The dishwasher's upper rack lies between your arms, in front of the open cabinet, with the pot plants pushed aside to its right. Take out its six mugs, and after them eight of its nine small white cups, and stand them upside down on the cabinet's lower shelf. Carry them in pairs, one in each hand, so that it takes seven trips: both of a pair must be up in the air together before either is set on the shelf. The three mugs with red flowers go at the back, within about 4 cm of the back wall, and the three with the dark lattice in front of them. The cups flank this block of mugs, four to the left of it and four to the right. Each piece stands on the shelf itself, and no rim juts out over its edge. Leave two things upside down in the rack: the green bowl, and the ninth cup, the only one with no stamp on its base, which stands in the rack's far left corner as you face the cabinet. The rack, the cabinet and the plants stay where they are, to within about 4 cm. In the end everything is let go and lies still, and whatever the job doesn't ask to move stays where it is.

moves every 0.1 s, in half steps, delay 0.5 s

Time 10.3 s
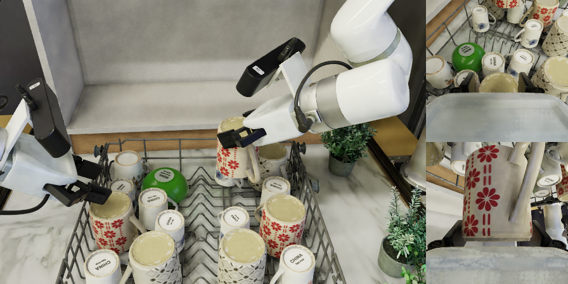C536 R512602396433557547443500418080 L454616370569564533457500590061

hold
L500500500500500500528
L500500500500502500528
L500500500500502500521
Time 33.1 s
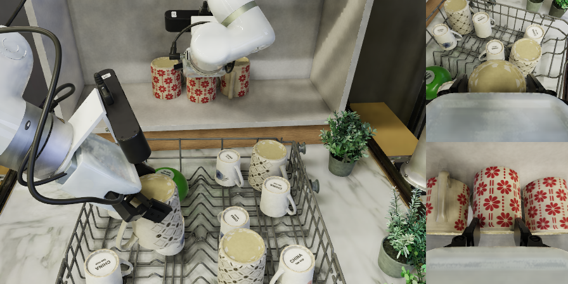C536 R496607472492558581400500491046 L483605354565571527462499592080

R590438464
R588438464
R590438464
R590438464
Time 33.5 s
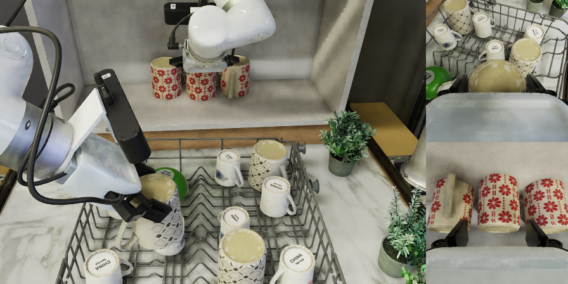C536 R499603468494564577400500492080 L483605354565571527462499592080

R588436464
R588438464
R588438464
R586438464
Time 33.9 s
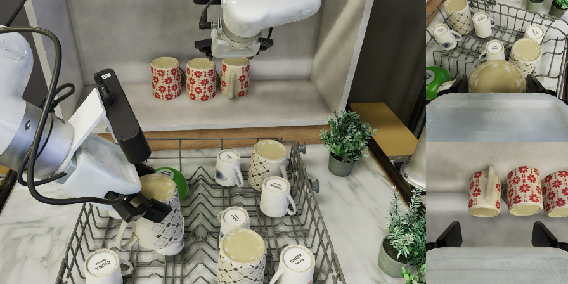C536 R516590460495564576400501492088 L483605354565571527462499592080

R586438464
R586438464
R586438464
R586438464
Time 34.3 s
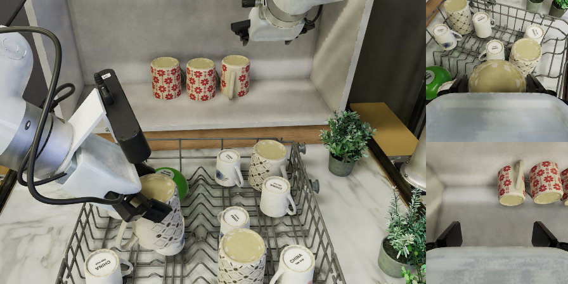C536 R535578453495564577400501493088 L483605354565571527462499592080

R546464478
R509490491
hold
hold
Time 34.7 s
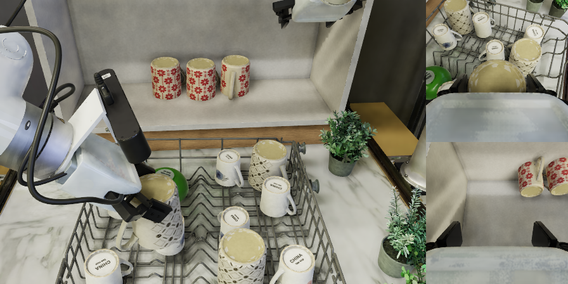C536 R554565446495564577400501493088 L483605354565571527462499592080

hold
hold
L511498515500492498490
L541494558500474498490
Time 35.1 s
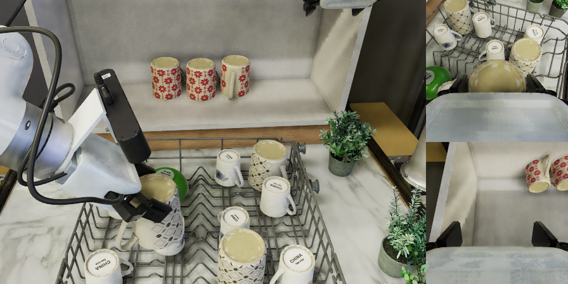C536 R562559442494564576400500492088 L483605354565571527462499592080

L574490615500452500490
L591488667500434498490
L589490709500420498490
L570498741500410498490
L543504757500406498490
L509512752500410500490
L483516731498418500490
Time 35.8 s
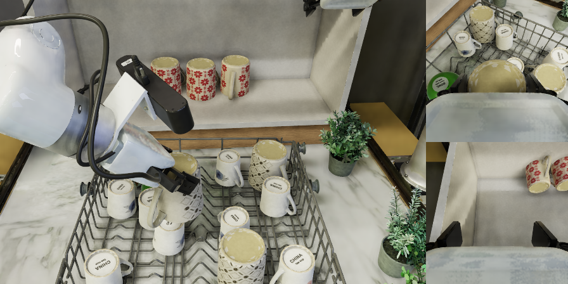C536 R562559442494564576400500492088 L493603372556571544439500579080

L464520694498430500490
L463518643500446502490
L476512582500468502490
L493506530500490500490
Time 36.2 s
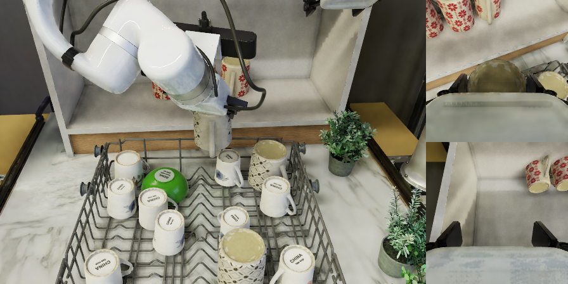C536 R562559442494564576400500492088 L503603424517570569403500523080

hold
hold
hold
hold
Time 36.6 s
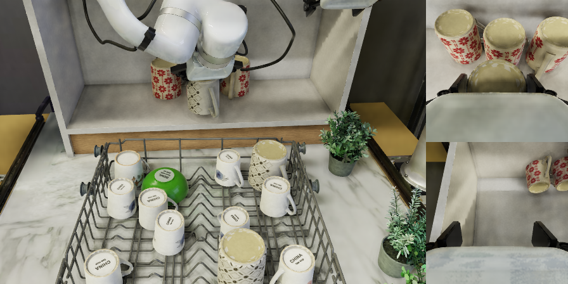C536 R562559442494564576400500492088 L496607461483571569403499477080

L500508498500500500506
L500516498
L500522500
L500522500
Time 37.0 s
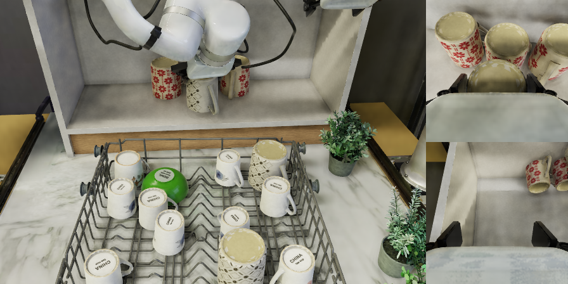C536 R562559442494564576400500492088 L496607463482571568403499475080

L500514500500498500514
L498504500500498500509
L498502500500500500507
hold
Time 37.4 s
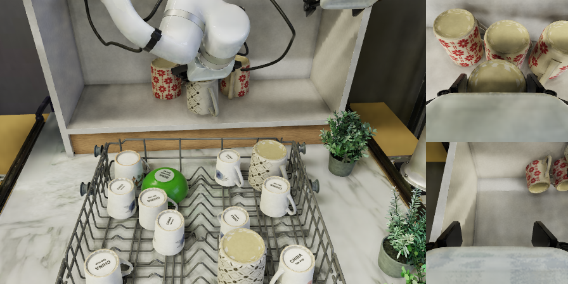C536 R562559442494564576400500492088 L496609462482571568403500475080

hold
hold
hold
L506476476
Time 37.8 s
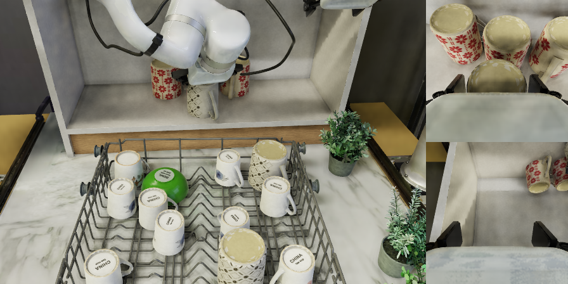C536 R562559442494564576400500492088 L496611462482571568403500474087

L513450451
L524426432
L525420428
L518450455
L509484487
hold
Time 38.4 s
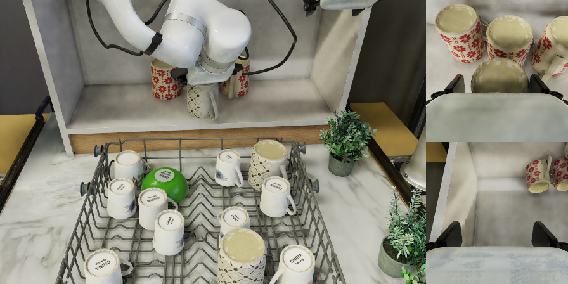C536 R562559442494564576400500492089 L496608459481571568404499474088

hold
L504502496502504500500
L522502482506514497500
L546502458512530495500
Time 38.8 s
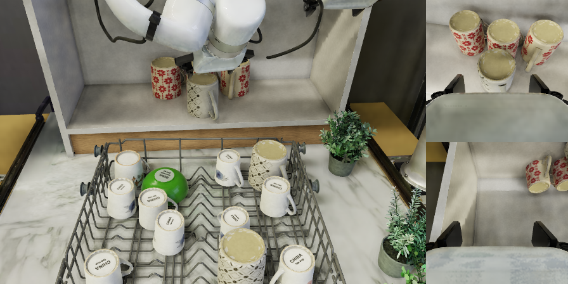C536 R562559442494564576400500492089 L500596448482571568403500474088

L565504432519544494500
L573510400519556492500
L575518366519568492500
L568524333517576493500
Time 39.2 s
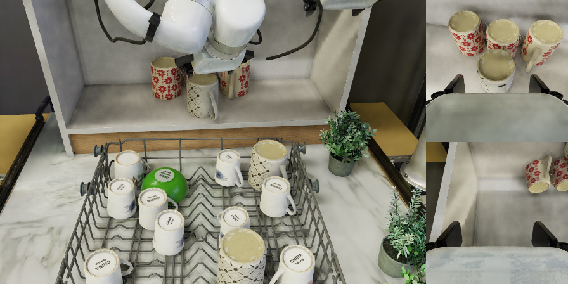C536 R562559442494564576400500492089 L502597447486569571402502479088

L548538304514580497500
L520548287512582501500
L488560280507582507500
L459564291505578509500
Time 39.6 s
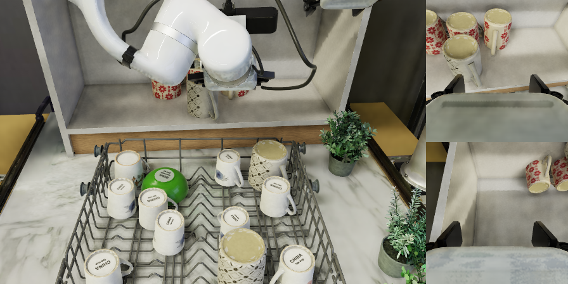C536 R562559442494564576400500492089 L516597430516560579401508514088

L439564316505570511500
L427560351503558512500
L436546392501542510500
L457528440501524506500
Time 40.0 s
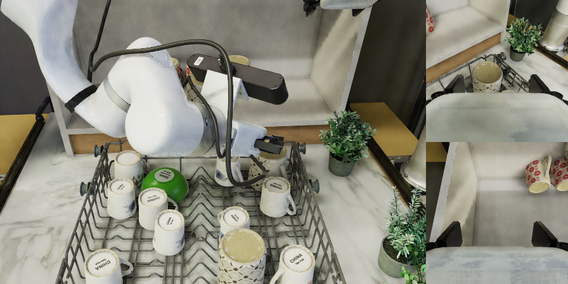C536 R562559442494564576400500492089 L525606382565552555433506574088

L484510478502508502500
L496502498
hold
hold
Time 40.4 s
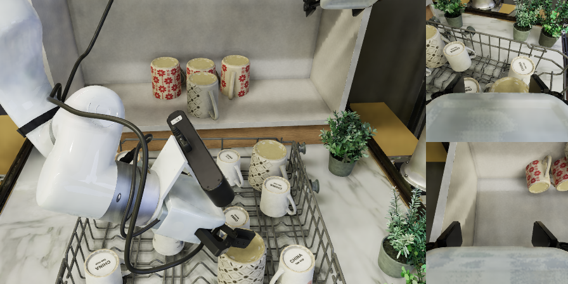C536 R562559442494564576400500492089 L514617351579556526468501595088

hold
R488508495502498502500
R458534474506492503500
R425572447512486503500
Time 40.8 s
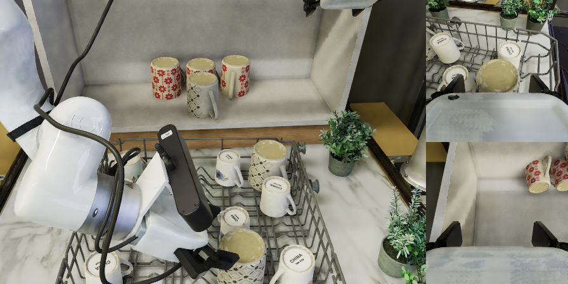C536 R562559442494564576400500492089 L510620346579557522474500597088

R408612425514478501500
R412646408512472499500
R431670399510472497500
R457680404507472493500
R485670418505474490500
R504640440503480492500
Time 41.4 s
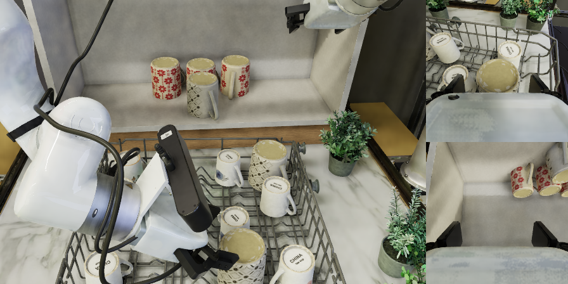C536 R550569434485560578401496484089 L510620346579557522474500597088

R509588467501488492500
R507534489500496496500
R500506496
hold
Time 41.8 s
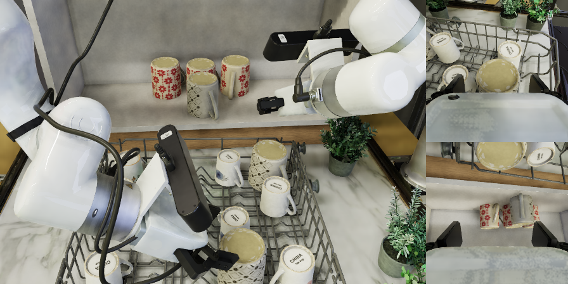C536 R537603413469557576406496465089 L510620346579557522474500597088

hold
hold
hold
R495508508 L510508501
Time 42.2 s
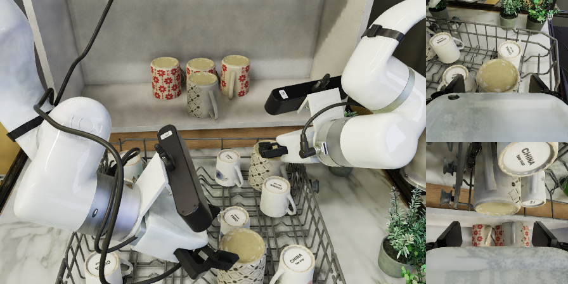C536 R538618407466558574409500458089 L510620346579557522474500597088

R493516515 L518516504
R494522522 L520522506
R494522522 L520520506
R494520522 L520520506
R494520522 L520520506
R494522520 L520520506
R494522522 L522520506
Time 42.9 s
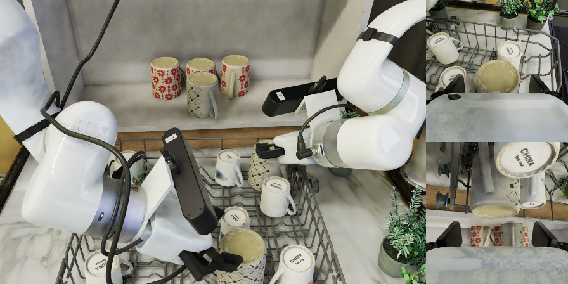C536 R536620409465558574409499458089 L513622346579557521474500597088

R492522521502500498500 L522522506
R494520520 L520520506
R497512512500500498472 L510512503500502502473
R500504504500500500472 L504502500500502502473
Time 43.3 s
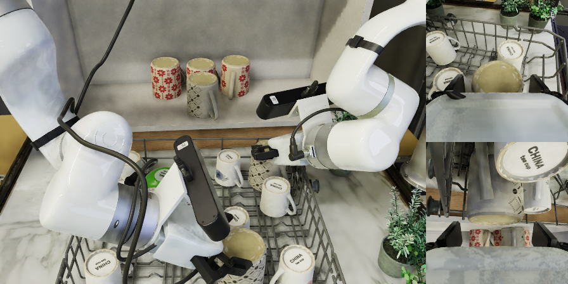C536 R535624412465558574409499458089 L516626347579557521474500597088

R500500502500500500479 L502498500500500500479
R502500500500500500482 L502500502498498500482
R502500500500500500482 L502500502500500500482
R502500502500500500482 L502498500500500500482
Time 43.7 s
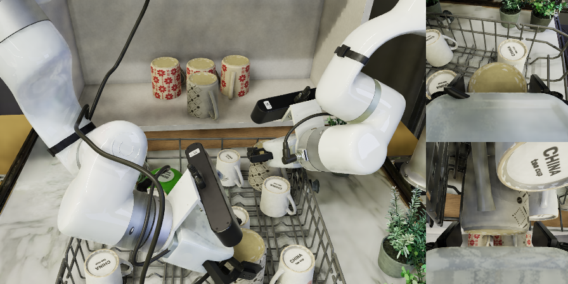C536 R534628416465557574409500458085 L520630348579557521475499597085

R500474500 L500472500
R500448500 L500448500
R496416498 L502416500
R496402498 L502402500
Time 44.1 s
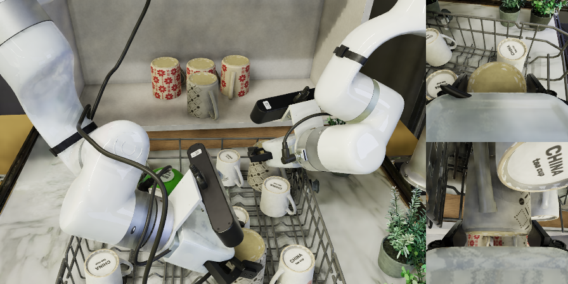C536 R533628416465557574409500457080 L520630348579558521475500597080

R494394495 L489408537498484498490
R494394495 L471426574498468498490
R485410533498490504490 L462438587500464500490
R473426570498480504490 L462436585500464498490
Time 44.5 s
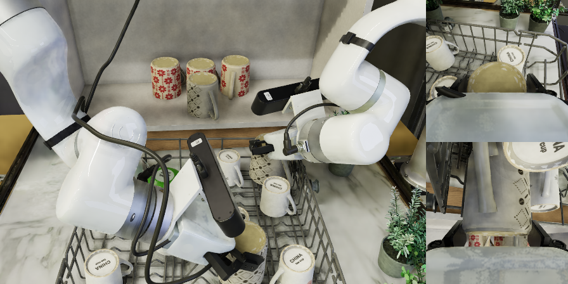C536 R534621417466557575409502458080 L520623348578558521475499597080

R479434594500480502490 L462436585500464498490
R479434594500480502490 L462436585500464500490
R489458557498490504490 L479460548498480498490
R500484520 L497486510
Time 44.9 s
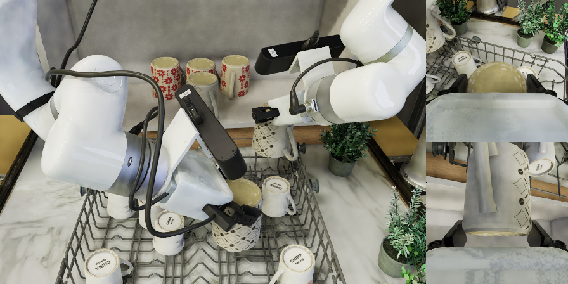C536 R533601418464557574410502455080 L516606359574558533460499592080

hold
hold
hold
hold
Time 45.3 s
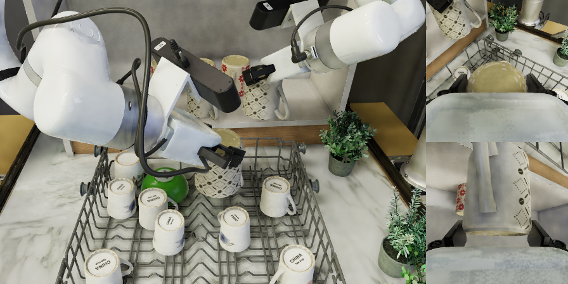C536 R528589434453558567418501442080 L509594376564558551438499579080

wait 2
R491502513502502502490
R472514546504502504490
R460538583506502503490
R466562611
R481580615498502496490
R501580599495502493490
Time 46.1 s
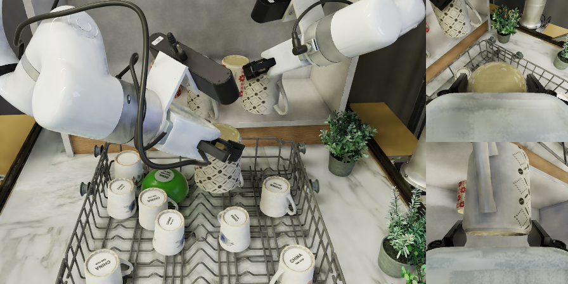C536 R527587436452557567418499442080 L508594377564558551438500578080

R510558565495502493490
R506524527
R499504506
hold
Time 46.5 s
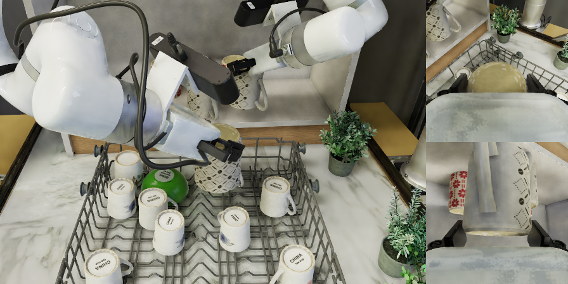C536 R520596453451554568418499442080 L508594377564558551438500578080

hold
hold
L498504524500494500490
L488514591500476502490
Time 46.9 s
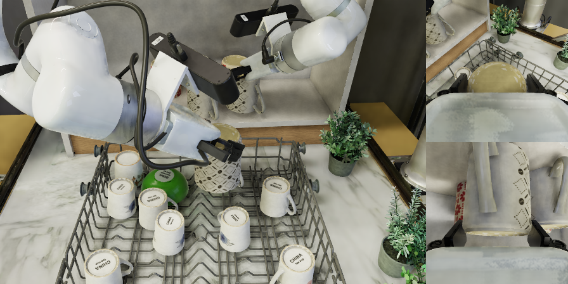C536 R521605464453557567418500443080 L508594377564558551438500578080

L466528674500456502490
L437536729500440502490
L403540748500432502490
L378540736500430500490
L367534701502436502490
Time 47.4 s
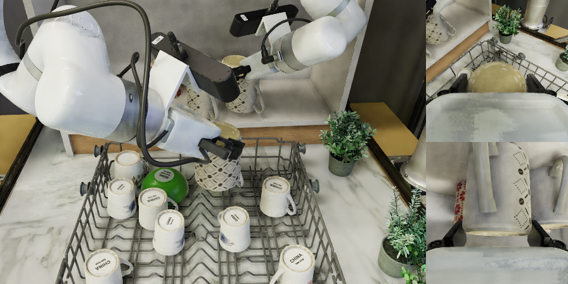C536 R521605464453557567418500443080 L508594381562558554434500575080

L380528650502450502490
L420516587502470500490
L467508531500490502490
L494502503
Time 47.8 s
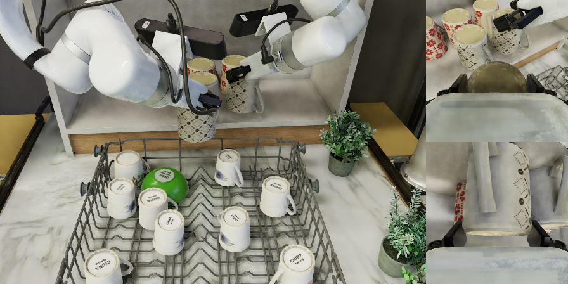C536 R521605464453557567418500443080 L493601429532558575408501539080

hold
hold
hold
hold
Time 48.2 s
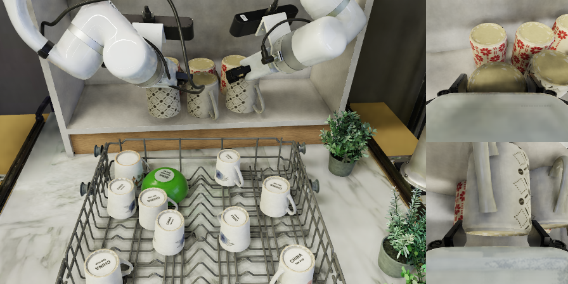C536 R521605464453557567418500443080 L473606455508557582400500510080

R500504500500500500506 L497506512500498500506
R500510498 L498512522
R502512498 L498514526
R502512500 L498512526
R502508500 L496508518
R502512500 L497512506
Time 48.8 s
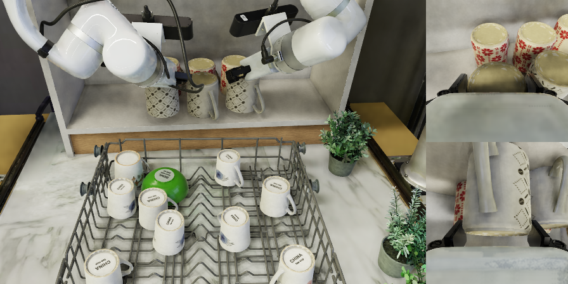C536 R521605464453557567418500443080 L472606456507558581400499509080

R500518500 L500518500
R502514500500500498514 L500514500502500500514
R502506500500500498509 L500504500502500500509
R502504498500500498507 L500500500500500500507
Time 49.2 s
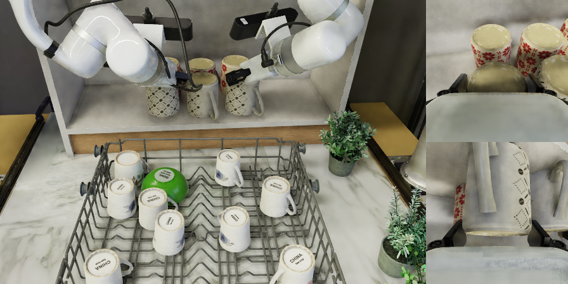C536 R521607464453557567418500443080 L471609461507558581400499508080

hold
hold
hold
hold
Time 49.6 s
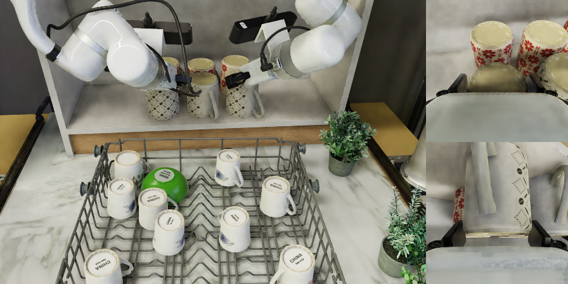C536 R521609464453557567418500443086 L472610461507557582400500508086

R518482476492500495500 L497482470490500501500
R535462451485500489500 L494462439480500502500
R540432437490500497484 L497436423488500499483
R544424432498500502484 L495426419498500498483
R526452456500498502488 L501454450500502498488
R505482484 L503484488
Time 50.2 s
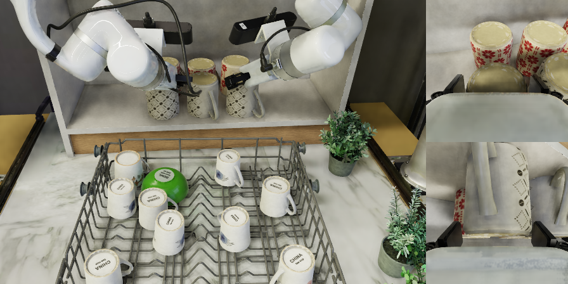C536 R522609463454559566418501443088 L471610460506559581400499508088

hold
hold
L507504489
L528512458500502500500
